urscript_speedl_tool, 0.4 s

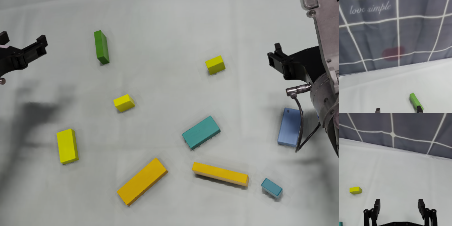R 51 562 294, -11 62 78, 99 -1 15, 71. L -399 548 357, 19 56 80, 97 0 -23, 71. Camera 710, -24 91 34, 97 25 0

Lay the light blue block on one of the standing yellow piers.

speedl(in_tool([-0.088, -0.036, 0.002, 0.74, -0.41, -0.69]), a=5) # right
rq_move(0) # right
speedl(in_tool([0.000, 0.000, 0.000, 0.00, 0.00, 0.00]), a=5) # left
rq_move(0) # left
